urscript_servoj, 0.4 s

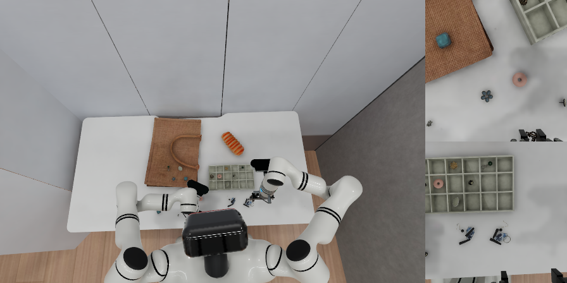R joints 49 73 -124 -114 81 98 73, 213 -203 181, -11 0 -99, 0 -100 0, 59. L joints -52 -103 153 102 -50 -81 -65, 180 89 49, -1 0 -100, -45 -89 1, 15. Camera 68 11 1303, 35 -1 -94, -4 -100 0
servoj([0.8479, 1.2793, -2.1716, -1.9859, 1.4184, 1.7035, 1.2662]) # right
rq_move(0) # right
servoj([-0.9133, -1.7932, 2.6774, 1.7762, -0.8797, -1.4080, -1.1334]) # left
rq_move(190) # left

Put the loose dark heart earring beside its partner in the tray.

servoj([-1.0143, -1.8202, 2.5496, 1.6264, -0.9637, -1.4322, -1.0125]) # left
rq_move(255) # left
